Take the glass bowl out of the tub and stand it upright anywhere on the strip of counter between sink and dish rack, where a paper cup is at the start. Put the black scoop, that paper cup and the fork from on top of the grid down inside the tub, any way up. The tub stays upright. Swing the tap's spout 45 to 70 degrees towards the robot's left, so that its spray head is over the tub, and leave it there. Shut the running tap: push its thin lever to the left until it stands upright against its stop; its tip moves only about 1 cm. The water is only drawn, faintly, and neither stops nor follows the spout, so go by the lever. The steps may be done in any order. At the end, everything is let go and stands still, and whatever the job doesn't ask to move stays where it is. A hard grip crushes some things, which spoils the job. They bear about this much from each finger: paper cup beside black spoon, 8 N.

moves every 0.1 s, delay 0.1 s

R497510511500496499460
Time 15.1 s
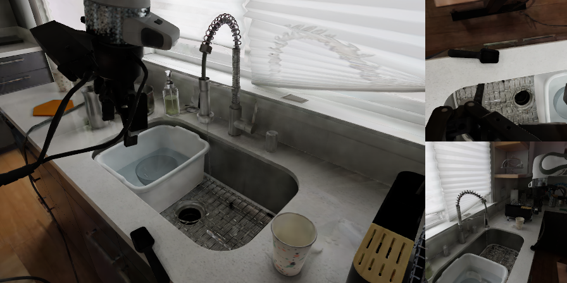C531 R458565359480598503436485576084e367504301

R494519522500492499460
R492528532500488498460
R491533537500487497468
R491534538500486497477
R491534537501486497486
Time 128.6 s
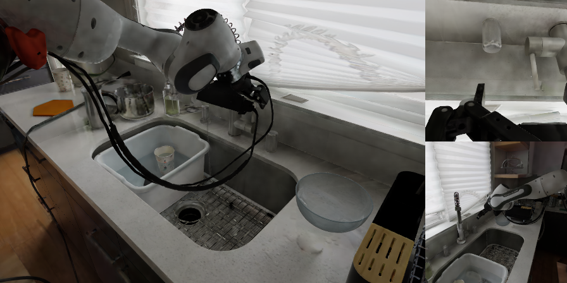C531 R530589447539577550422500562084e415519343

R498497497
R498498500
R498500502
hold
hold
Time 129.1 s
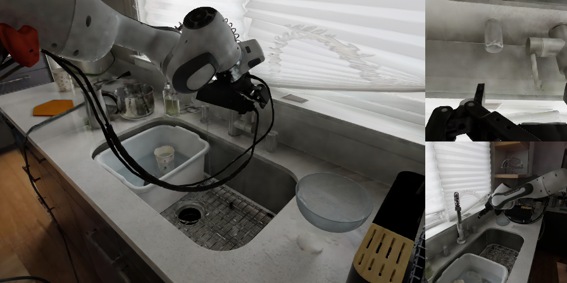C531 R529587446539577550421500562084e414518342

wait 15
R501499501
R501499501
hold
hold
hold
hold
hold
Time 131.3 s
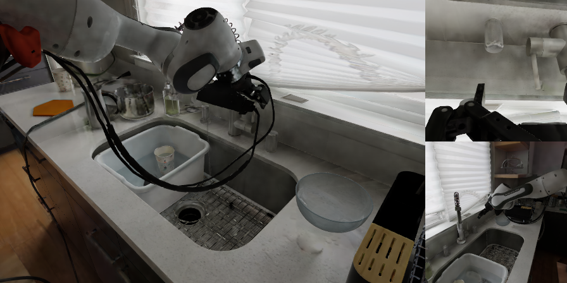C531 R530588446539577550421500562084e415518342

done
